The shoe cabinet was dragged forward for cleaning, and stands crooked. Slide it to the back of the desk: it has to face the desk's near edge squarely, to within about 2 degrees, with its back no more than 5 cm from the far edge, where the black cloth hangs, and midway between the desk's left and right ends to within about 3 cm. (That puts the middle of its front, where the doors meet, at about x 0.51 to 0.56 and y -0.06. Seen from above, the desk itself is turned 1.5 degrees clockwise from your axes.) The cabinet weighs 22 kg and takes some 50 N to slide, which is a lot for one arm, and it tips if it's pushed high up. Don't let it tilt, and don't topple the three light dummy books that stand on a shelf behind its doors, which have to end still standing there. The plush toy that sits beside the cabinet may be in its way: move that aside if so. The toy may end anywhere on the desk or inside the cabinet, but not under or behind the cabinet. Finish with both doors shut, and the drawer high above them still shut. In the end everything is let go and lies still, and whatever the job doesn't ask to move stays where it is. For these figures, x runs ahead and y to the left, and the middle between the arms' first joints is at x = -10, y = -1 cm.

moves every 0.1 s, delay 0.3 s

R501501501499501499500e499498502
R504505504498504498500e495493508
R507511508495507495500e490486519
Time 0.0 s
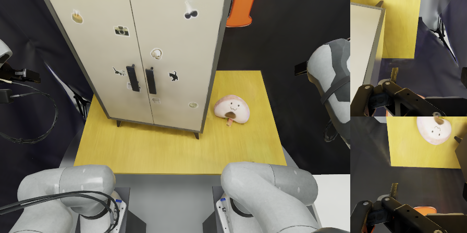C557 R613636381500586551400502498088e565587239 L369639377498588547400498498088e419588236

R510517513493510493500e486479530
R511523517491512492500e484475539
R511529520491513491500e485474547
R509537523490513490500e487475554
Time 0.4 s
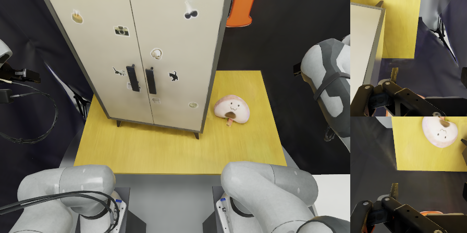C557 R615640384509589545400507507088e562582246 L369639377498588547400498498088e419588236

R505546525491512491500e491478560
R501555526491511493500e496482565
R495564526492510495500e502487568
R487571524493508497500e509493568
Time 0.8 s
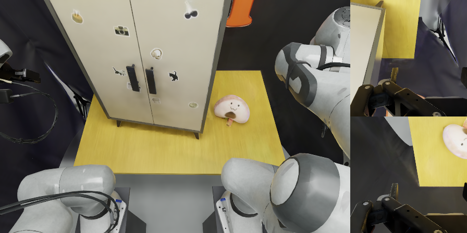C557 R619656393527592528405521523088e558573267 L369639377498588547400498498088e419588236

R478575521495506501500e515499565
R470576516497506504500e521504560
R461573513498505507500e525509555
R454568510499505509500e528512549
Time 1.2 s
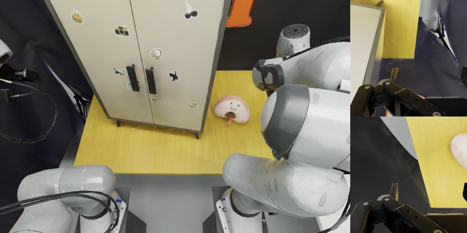C557 R613687402532594514409527532088e562570294 L369639377498588547400498498088e419588236

R451559507500505511500e529515542
R450548505501505512500e530515533
R453536503501504512500e528515525
R458526503501503511500e522513519
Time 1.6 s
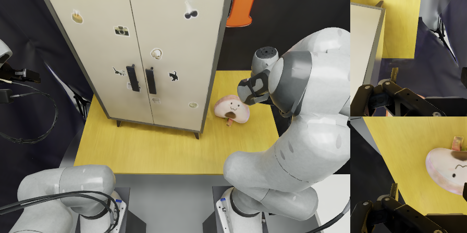C557 R593717406520598509409515539088e572574315 L369639377498588547400498498088e419588236

R468516503501503508500e516510513
R483508502500502504500e510506507
R494502501e504502502
hold
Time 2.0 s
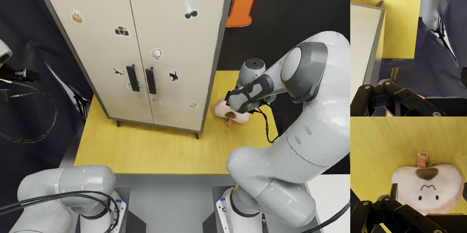C557 R576729407505599510410500544088e581579324 L369639377498588547400498498088e419588236

hold
hold
hold
R499511500
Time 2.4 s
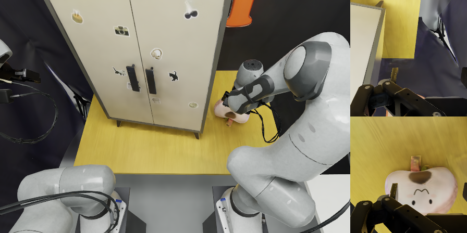C557 R574730407504599510411499545088e584581327 L369639377498588547400498498088e419588236

R498522501
R497534504
R499536506
R499530505
R498530505
R498532506
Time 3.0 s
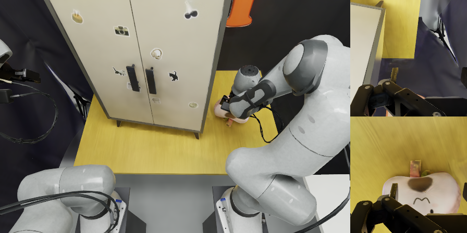C557 R573741407504600509411499545088e586587334 L369639377498588547400498498088e419588236

R498532505
R499532505
R500532506
R498532505
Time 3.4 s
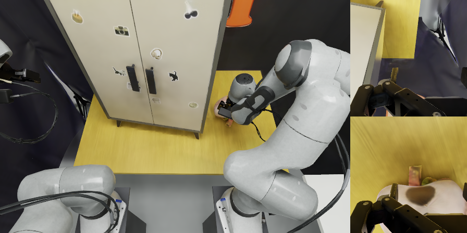C557 R572754408503600509411499545088e587596345 L369639377498588547400498498088e419588236

R498528506
R500521505
R500519504
R499517503
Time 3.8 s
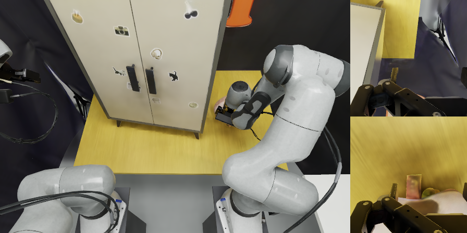C557 R571767410504600509411499545088e586606354 L369639377498588547400498498088e419588236

R500513503
R501510503
R500506502
R500506502
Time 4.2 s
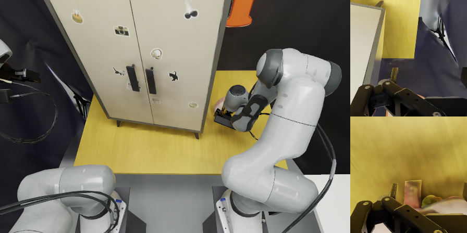C557 R571773411504599509411499545088e585611358 L369639377498588547400498498088e419588236

R500506501
R500509501
R500509502
R500507503
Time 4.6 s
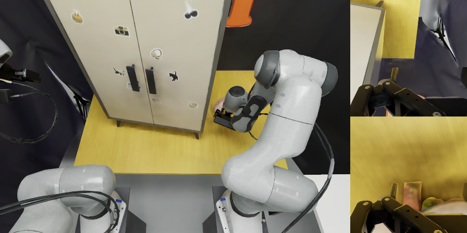C557 R571775411504599509411499545088e584614360 L369639377498588547400498498088e419588236

R500504502
hold
hold
hold
